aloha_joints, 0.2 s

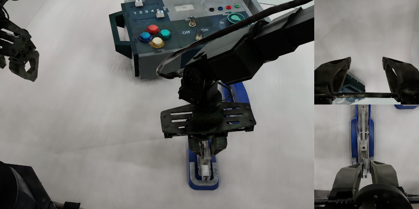R joints 55 19 30 -3 49 51, 181 -26 56, -5 -14 -99, 12 -98 13, 11. L joints 15 -17 50 -8 47 40, 253 338 163, 18 -5 -98, 33 94 2, 68. Camera -104 37 567, 60 7 -80, 11 -99 0
[0.265, -0.289, 0.873, -0.145, 0.829, 0.690, 1.00, 0.961, 0.336, 0.518, -0.051, 0.852, 0.886, 0.16]

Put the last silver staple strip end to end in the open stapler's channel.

[0.265, -0.289, 0.873, -0.145, 0.829, 0.690, 1.00, 0.954, 0.360, 0.522, -0.053, 0.823, 0.884, 0.08]
